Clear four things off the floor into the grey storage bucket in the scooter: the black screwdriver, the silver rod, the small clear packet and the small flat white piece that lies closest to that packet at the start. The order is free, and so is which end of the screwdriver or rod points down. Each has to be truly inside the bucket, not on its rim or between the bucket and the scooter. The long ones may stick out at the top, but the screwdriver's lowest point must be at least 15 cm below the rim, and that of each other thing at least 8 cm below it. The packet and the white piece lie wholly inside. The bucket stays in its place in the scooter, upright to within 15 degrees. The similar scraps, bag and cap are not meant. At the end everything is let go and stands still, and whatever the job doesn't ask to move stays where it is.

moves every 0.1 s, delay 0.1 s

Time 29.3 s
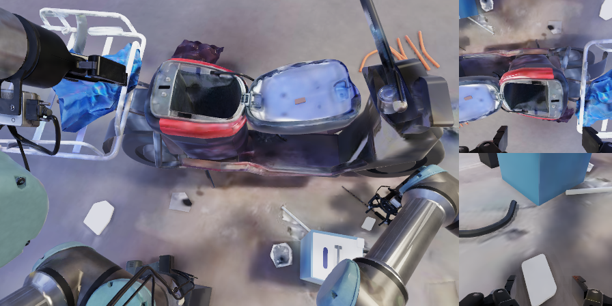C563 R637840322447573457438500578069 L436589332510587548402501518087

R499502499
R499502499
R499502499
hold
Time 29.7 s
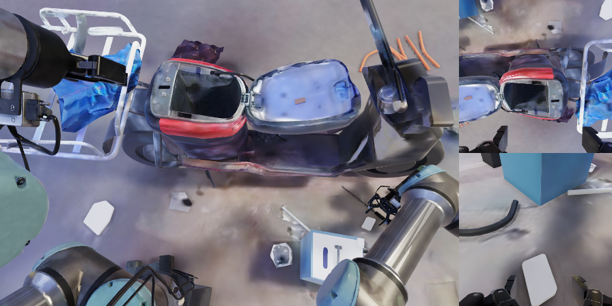C563 R637841322448573457436500577069 L436589332510587548402501518087

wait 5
R499505500
R496516498500498500500
R495521497
R495519497
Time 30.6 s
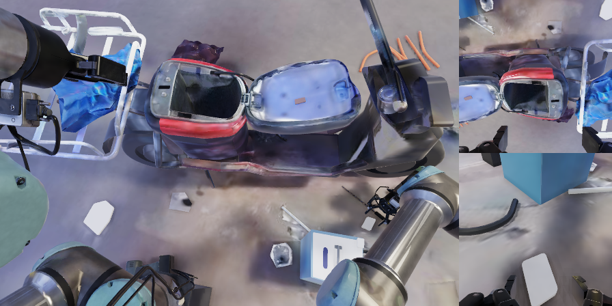C563 R637842321448573457436500577069 L436589332510587548402501518087

R496513498
R498508498
R499504499
hold
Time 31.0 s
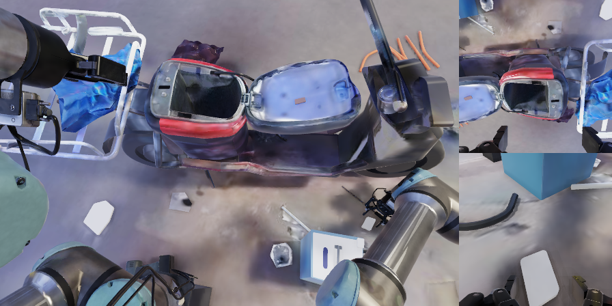C563 R636846321448573456435500576069 L436589332510587548402501518087

hold
hold
R500500500500499500460
R500499500500500500460
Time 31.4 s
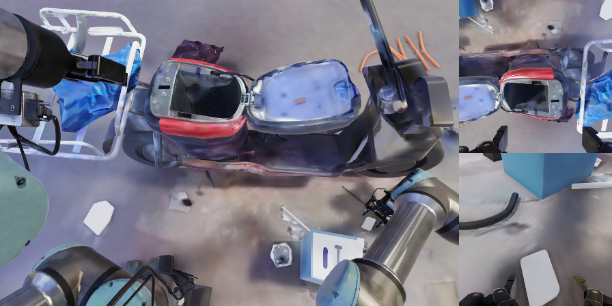C563 R636846321448573456435500576069 L436589332510587548402501518087

R500499500500500500460
hold
R500499500500500500468
R500499500500500500481
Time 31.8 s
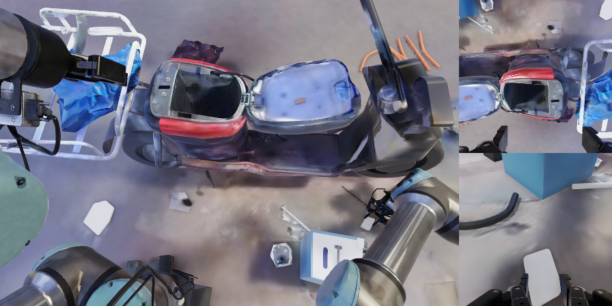C563 R636846321448573456435500576041 L436589332510587548402501518087

R500499501500500500481
R501499501500500500481
hold
hold
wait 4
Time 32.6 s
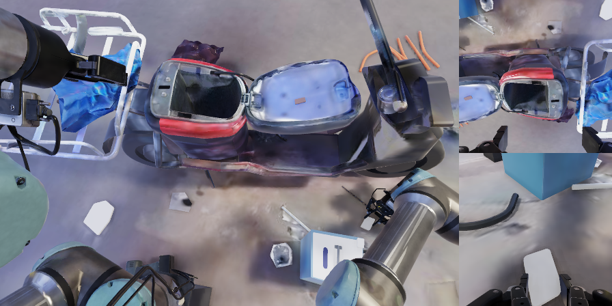C563 R636846321448573455435500576041 L436589332510587548402501518087

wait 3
R500494500
R500488500
R499482493502504501490
R498478486503508502490
R490465480507512501490
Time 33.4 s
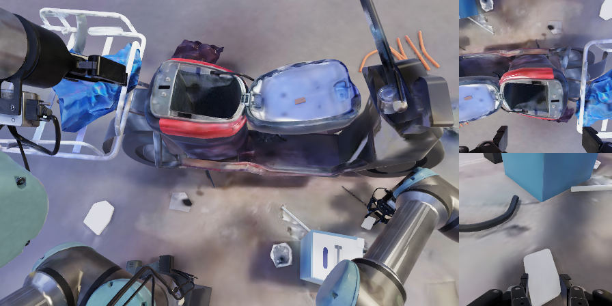C563 R636844321448573456435500576041 L436589332510587548402501518087

R484452476510515500490
R472438479512514498490
R463426484513511496490
R456419490513507494490
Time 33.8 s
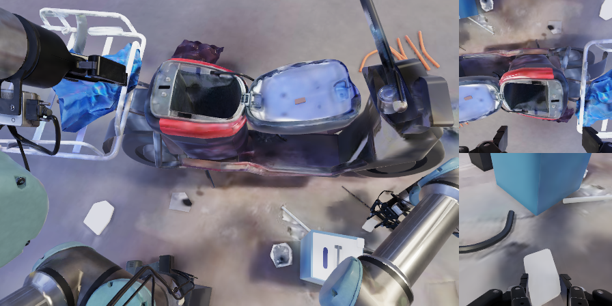C563 R633834316444576467444494582041 L436589332510587548402501518087

R463436494510504495490
R461434498509502494490
R457434501508499493490
R452428504508497492490
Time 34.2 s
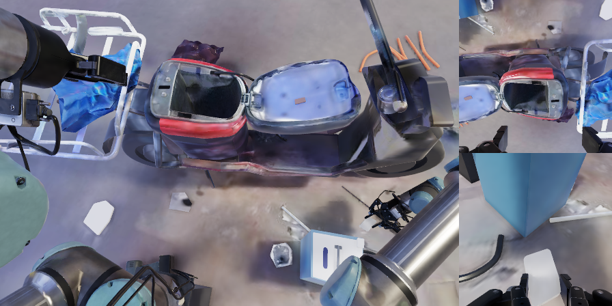C563 R624817314446581477447488584041 L436589332510587548402501518087

R461442504507497493490
R457440504507496493490
R454438505507495492490
R448432505507493491490
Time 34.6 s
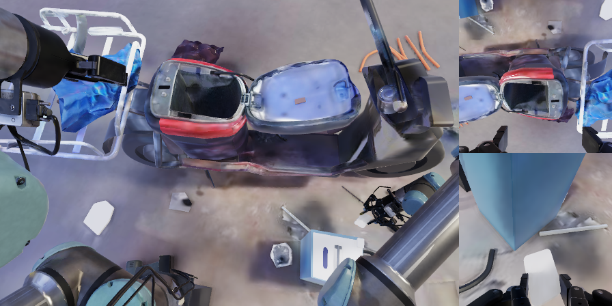C563 R614802315451585481444486582041 L436589332510587548402501518087

R443426506508492491490
R455442504506493493490
R452442503506492493490
R450441503506491492490
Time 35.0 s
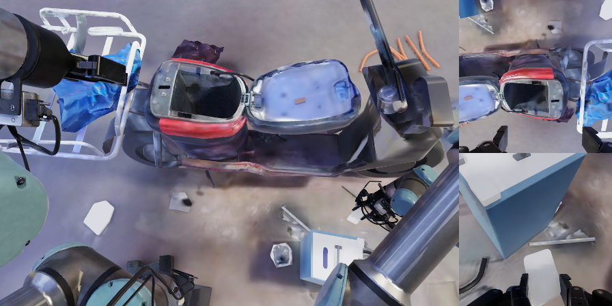C563 R602786316459590484438485577041 L436589332510587548402501518087

R443436503507490492490
R438431503508488491490
R451446501506491493490
R448445500506489493490
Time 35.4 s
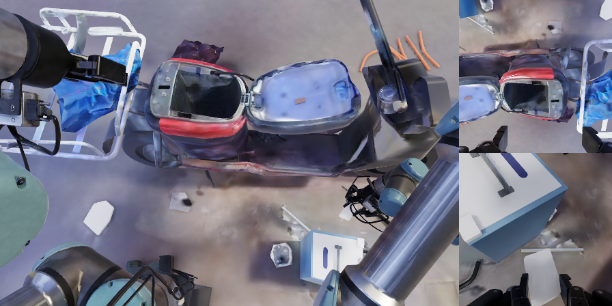C563 R590771317466593486432485571041 L436589332510587548402501518087

R446445500506489492490
R439440500507486491490
R433436500508485491490
R447450499506488493490
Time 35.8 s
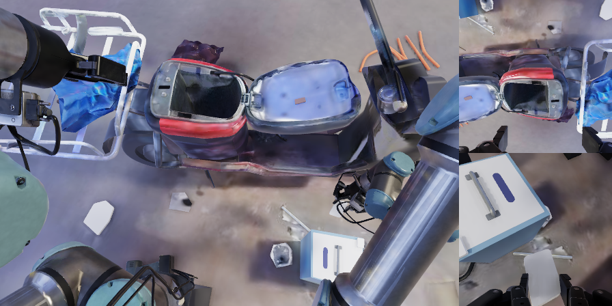C563 R577757317473596489424486564041 L436589332510587548402501518087

R444450500506487493490
R442449500506486492490
R435445503507483492490
R429441505508482491490
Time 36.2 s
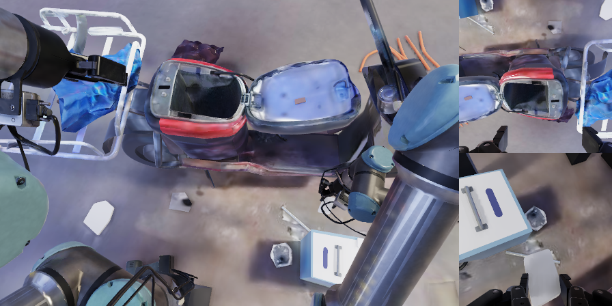C563 R563744317480598492417487554041 L436589332510587548402501518087

R444454504506485493490
R442454507506485493490
R441453510506484492490
R436448517506483492490
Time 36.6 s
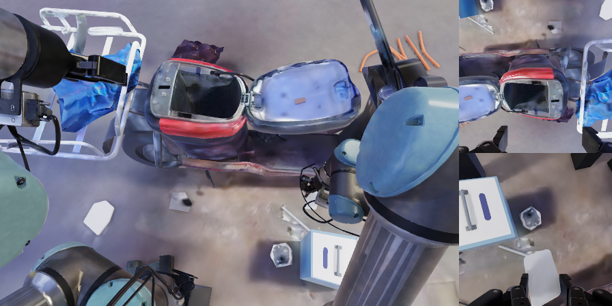C563 R548732319487599495409490541041 L436589332510587548402501518087

R431444523506482491490
R446455520505486493490
R446454523504487493490
R446452527504487493490
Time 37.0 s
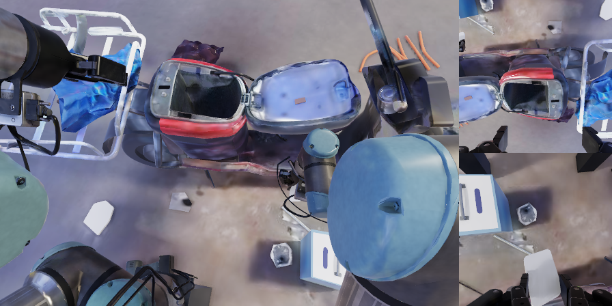C563 R533720323494600499404495528041 L436589332510587548402501518087

R442446533503487492490
R439441538503487492490
R452453530503490494490
R453451532503490493490
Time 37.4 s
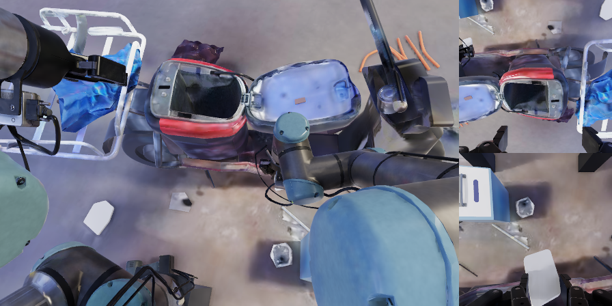C563 R519708330500600502401500517041 L436589332510587548402501518087

R453449534502491493490
R451442540502491492490
R449436544502490491490
R460449535502493493490
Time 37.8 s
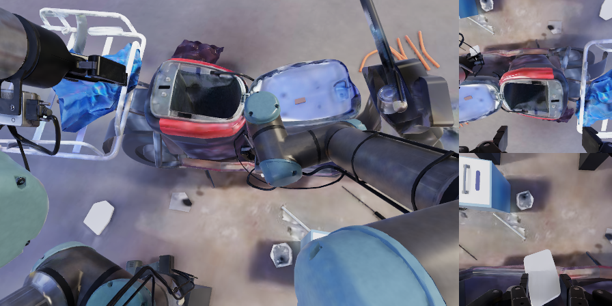C563 R508696338506600504401505509041 L436589332510587548402501518087

R462448537501493493490
R463447539501493492490
R463441546501493491490
R462435551501493490490
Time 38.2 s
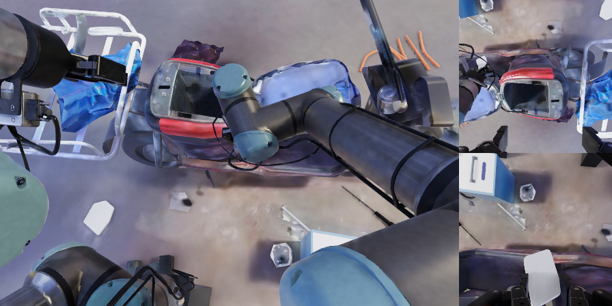C563 R498682347511599506401511503041 L436589332510587548402501518087

R471449540500495492490
R475448544500495491490
R478447548500496490490
R483446554500496489490
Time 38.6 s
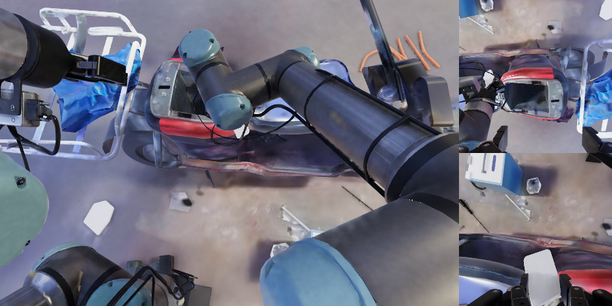C563 R490668358518598508402518498041 L436589332510587548402501518087

R486446558500496488490
R493453555500497489490
R497460551499497489490
R500472537499498492490
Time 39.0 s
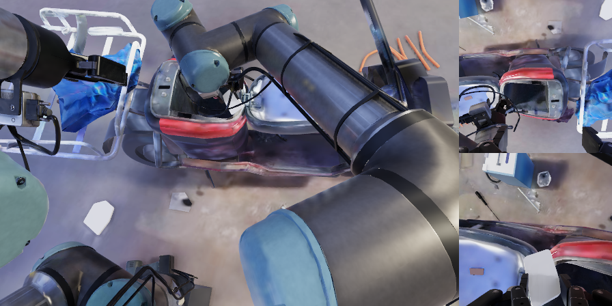C563 R485655371527596509404527495041 L436589332510587548402501518087

R501483526499499494490
R502491516499499497490
R502496510
R502498506
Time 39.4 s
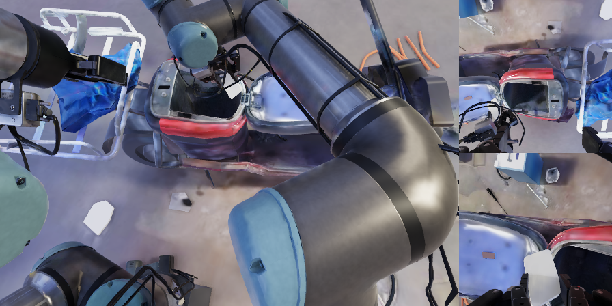C563 R485649379532594509406532494041 L436589332510587548402501518087

R502500505500500499490
R502500505
R502500504
R502500504
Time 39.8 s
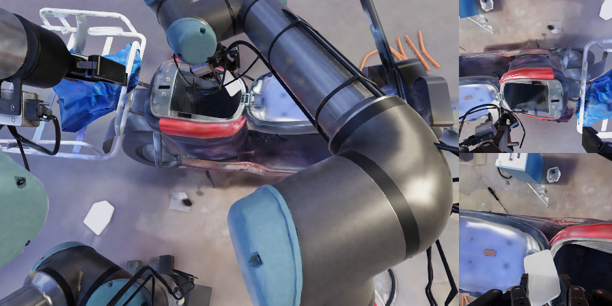C563 R485648380532594509406533494041 L436589332510587548402501518087

R502501504
R502501503
R502502502
R502502502
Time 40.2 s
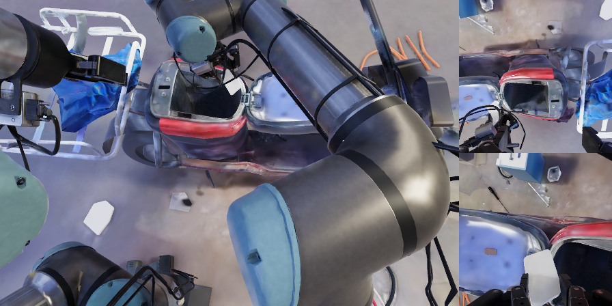C563 R485648381532594510406533494041 L436589332510587548402501518087

R501503501
R501503501
R501502501
hold
hold
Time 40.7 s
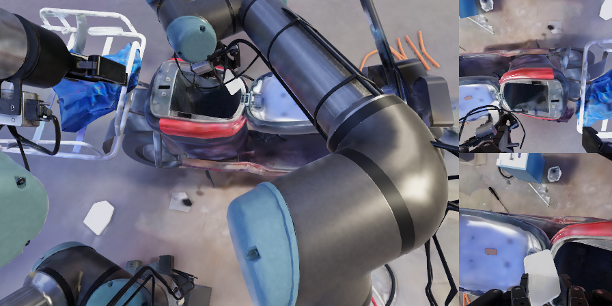C563 R486648381533594509406533494041 L436589332510587548402501518087

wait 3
R497506503
R490524512499500501490
R481553525497500503490
R470587538496501505490
R461621547495502508490
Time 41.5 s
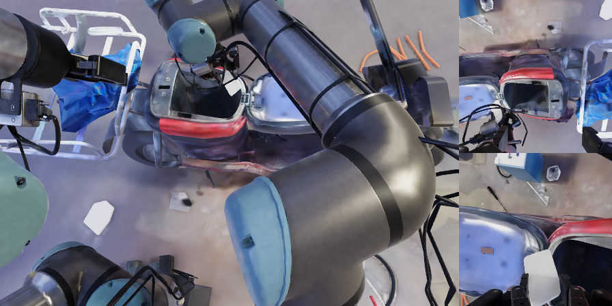C563 R484654384532594508406533494041 L436589332510587548402501518087

R467604538496501507490
R465625539495502508490
R475594527496501506490
R472617527495502507490
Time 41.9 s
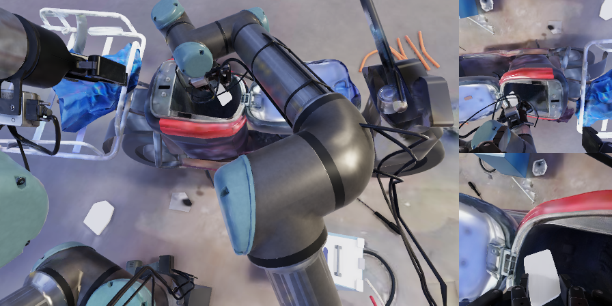C563 R475680393527596504404527493041 L436589332510587548402501518087

R470637525495502508490
R476614519496502507490
R476627514496502508490
R479627508496502508490
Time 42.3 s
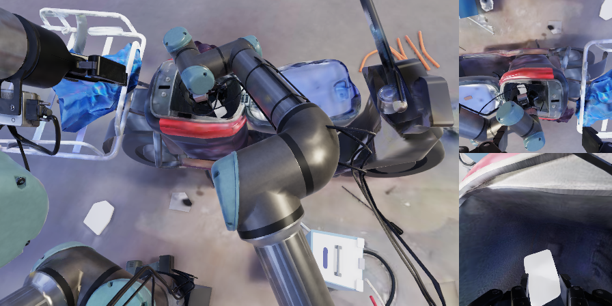C563 R469709399521598500402521494041 L436589332510587548402501518087

R484599505497502506490
R486593501497501505490
R490571499497501504490
R493550499498501503490
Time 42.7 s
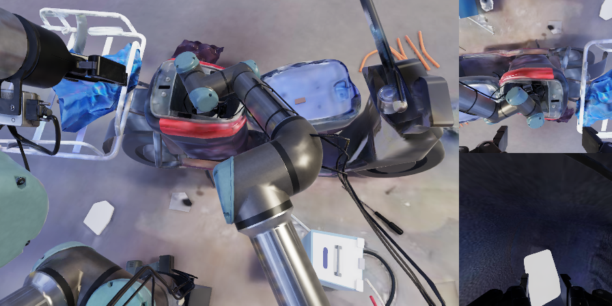C563 R464734401516599496401516494041 L436589332510587548402501518087

R496531499
R498518499
R499514500
R499511500
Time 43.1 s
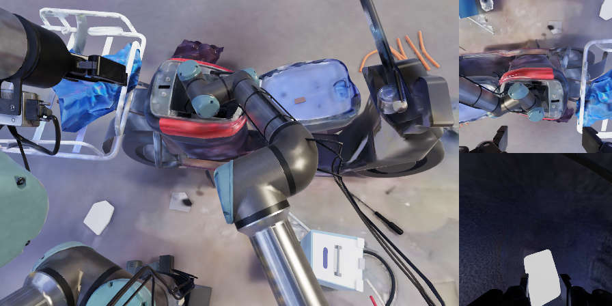C563 R463742400515599495401514494041 L436589332510587548402501518087

R499510501
R499510501
R499509500
R500508500
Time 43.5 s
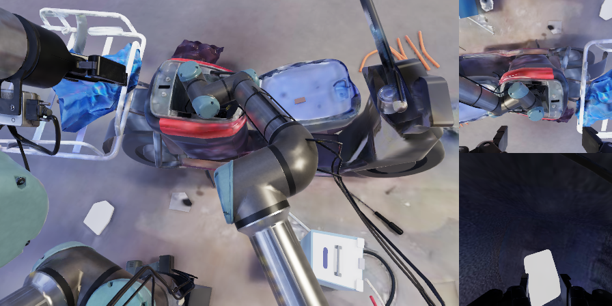C563 R463743400514599495401514494041 L436589332510587548402501518087

R499507501
R500507501
R500506500
R500506500
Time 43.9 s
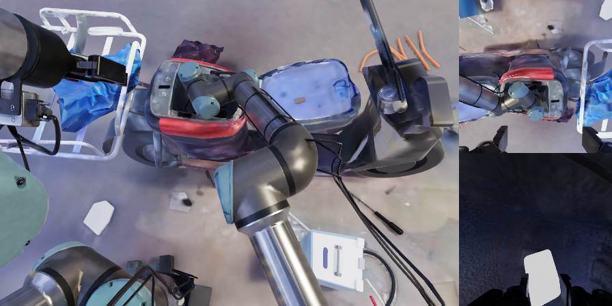C563 R463743400514599495401514494041 L436589332510587548402501518087

R500505501
R500504501
R500504501
R500502502
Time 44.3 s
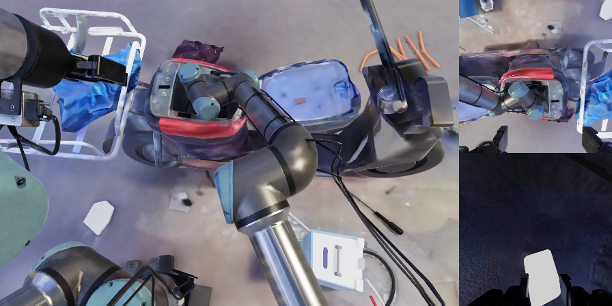C563 R463744400514599495401514494041 L436589332510587548402501518087

R500503502
R500502501
R501502501
R501502500
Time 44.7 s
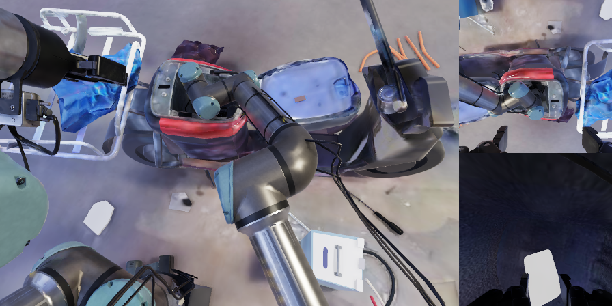C563 R463744400514599495401514495041 L436589332510587548402501518087

R501502500
hold
hold
R500498503
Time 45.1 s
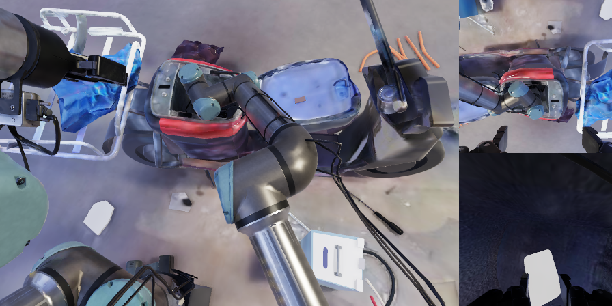C563 R463745400514599495401514495041 L436589332510587548402501518087

R499499503
R499499503
R500500502
hold
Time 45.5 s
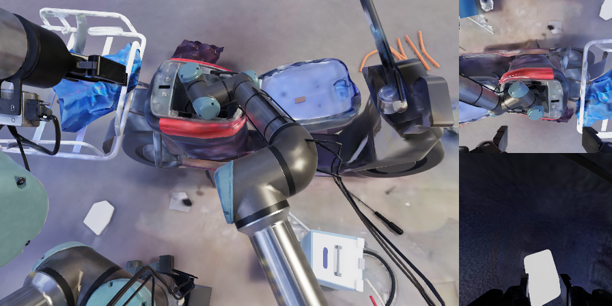C563 R463744400514599495401514495041 L436589332510587548402501518087

hold
hold
hold
R500501498500500500521 L500500500500500500460
R499501495500500500521 L500500500500500500460
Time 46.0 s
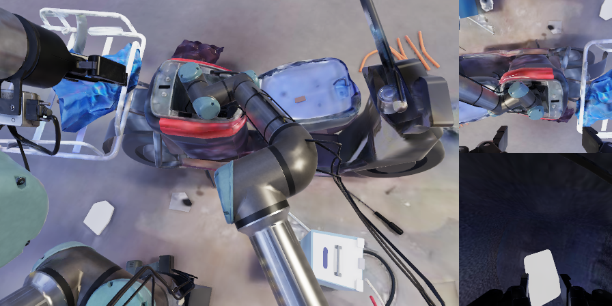C563 R463744400514599495401514495041 L436589332510587548402501518087

R500497493499500500521 L500500500500500500460
R501493493499501500521
R500485494498502501513 L500500500500500500468
R501481494497502501500 L500500500500500500483
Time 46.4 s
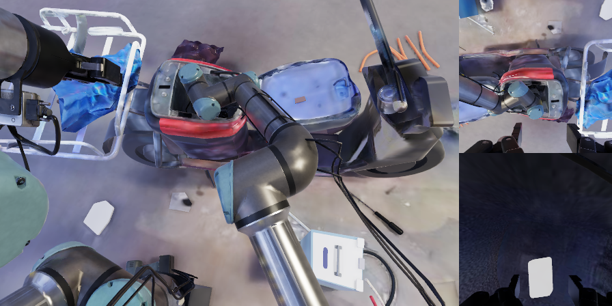C563 R463744399514599494401514495062 L436589332510587548402501518052

R501478493497502501500 L500500500500500500493
R502480495497502501500 L500500500500500500493
R502479495497502501500
R501478496498502501500
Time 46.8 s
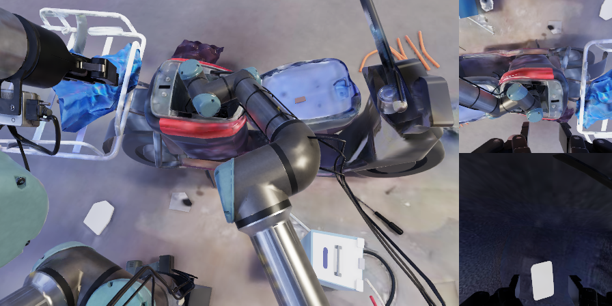C563 R464740398513599492401513496062 L436589332510587548402501518040

R501476496498503501500
R501474496498503502500
R501473496497503502500
R501475496497502502500
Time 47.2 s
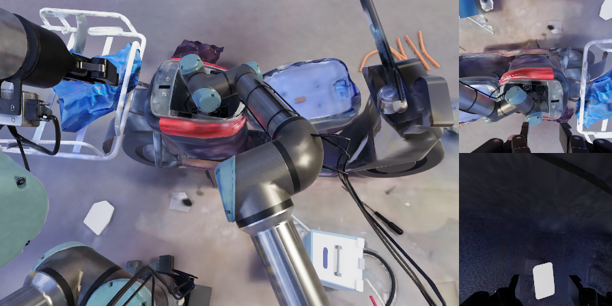C563 R464735397512599489401512497062 L436589332510587548402501518040

R502475497498502501500
R502475498498502501500
R502474499
R502474498498502501500
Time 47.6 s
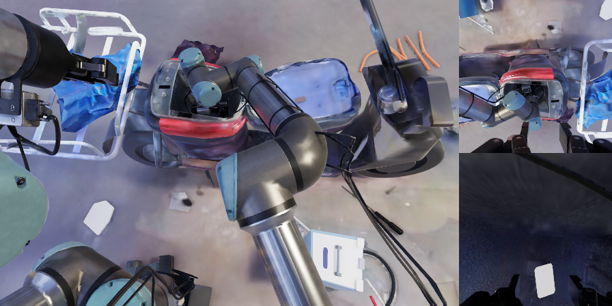C563 R464730396511599487401511499062 L436589332510587548402501518040

R502473498498502501500
R501473499499502501500
R501472499499503502500
R501476500
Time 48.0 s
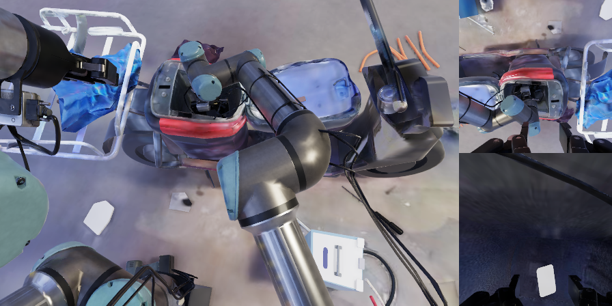C563 R465724395511598485401511500062 L436589332510587548402501518040

R502476500
R503477499499502501500
R504476499
R504475499499502500500
